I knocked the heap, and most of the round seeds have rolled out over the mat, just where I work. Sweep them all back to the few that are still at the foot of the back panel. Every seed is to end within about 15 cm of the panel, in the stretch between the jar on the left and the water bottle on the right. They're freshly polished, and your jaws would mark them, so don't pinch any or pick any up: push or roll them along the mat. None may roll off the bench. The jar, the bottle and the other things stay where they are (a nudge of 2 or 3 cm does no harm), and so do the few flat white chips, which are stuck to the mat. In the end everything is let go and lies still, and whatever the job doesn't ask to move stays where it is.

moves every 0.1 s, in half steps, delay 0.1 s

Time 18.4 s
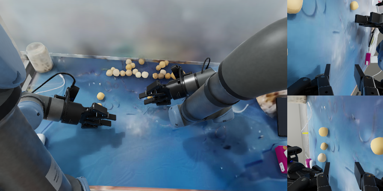C552 R506665373411547499547589501040 L481665348588546509546411505040

R501522506 L500522502
R500512518 L499510520
R501508526 L497506537
R501504540 L494502565
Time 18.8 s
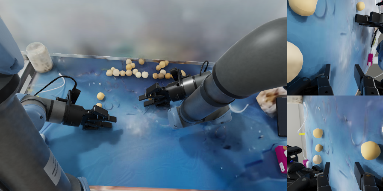C552 R506668375412547499547588501040 L481668351588546509546411505040

R502502550 L494502577
R502502562 L494500596
R502502566 L493500602
R503502568 L494500608
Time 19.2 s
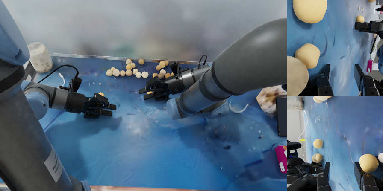C552 R506668386412547499547588501040 L480668367588546509546411505040

R503502568 L494502608
R503502568 L493502606500502500500
R503502570 L494500608
R502502564 L493500606500504500500
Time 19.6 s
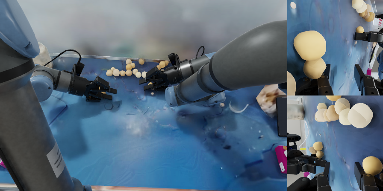C552 R506668398412547499547588501040 L478668387588546508546411505040

R504504560 L495500605
R502504544 L496502597500504500500
R503504536 L498502591
R502494514 L499502569500504500500
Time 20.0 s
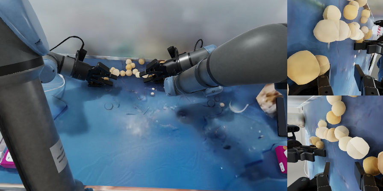C552 R506668407412547499547588501040 L477668406589546506546411504040

R502484504 L499502553
R503462490 L499492524
R502444486 L499484508
R501432480 L501460490
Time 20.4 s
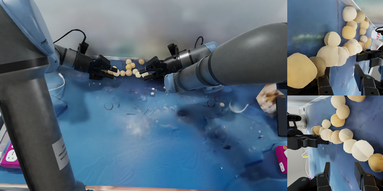C552 R506663407412547499547588501040 L477667412589546505546411503040

R501434480 L500444484
R500458486 L501434480
R499484494 L499438480
R500500500 L500460486
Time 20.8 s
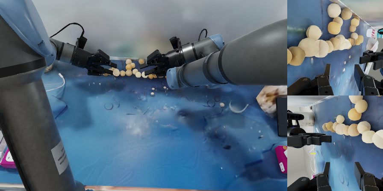C552 R506654404411547499547589500040 L478656409589546505546411503040

L499484492
hold
hold
R517490494500500498540 L493490491500500502540
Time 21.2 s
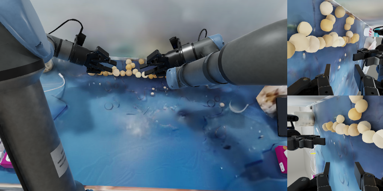C552 R506654404412547499547588500040 L478654409589546505546411503040

R533478490499500496540 L484480484501500506540
R566458479501500492540 L472460471499500510540
R584446475500500488533 L463448464500502512534
R607432466502500484521 L454432455500502514521
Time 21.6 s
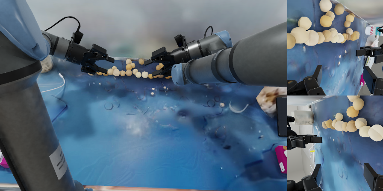C552 R516648401414551499551586501079 L473648404586551505551414503079

R612426463500500484509 L449428450500502518508
R620424460502500482500 L449424446498502518500
R620424462500500482500 L449424448498502518500
R620424462502500482500 L447424448500502518500
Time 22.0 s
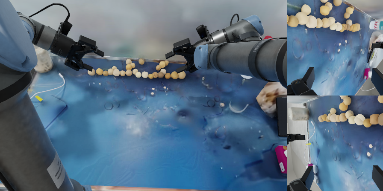C552 R537635394420560499560580501088 L464635395580560503560420503087

R620422462502500484500 L446422453500502518500
R609428466502500484500 L452430456500502516500
R599436469500500486500 L457436461500502514500
R570454479501500490500 L468454472502502512500
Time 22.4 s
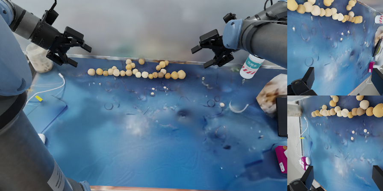C552 R557622388427568499568573501088 L455622386573568502568427503087

R551468485501500492500 L475464481501502508500
R523484493 L489484491
R512492496 L496490497
hold
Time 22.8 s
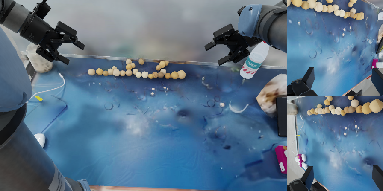C552 R564618386429571499571571501088 L452618383571570501570429502087

hold
hold
hold
hold
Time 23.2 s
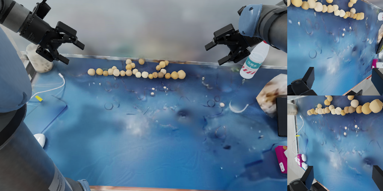C552 R564618386429571499571571501088 L452618383571570501570429502087

hold
hold
hold
hold
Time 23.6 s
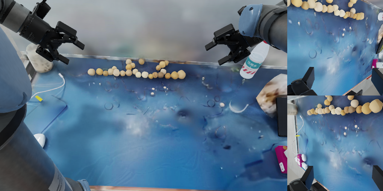C552 R564618386429571499571571501088 L452618383571570501570429502087

hold
hold
hold
hold
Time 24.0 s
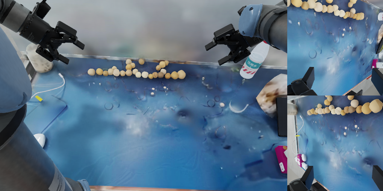C552 R564618386429571499571571501088 L452618384571570501570429502087

done
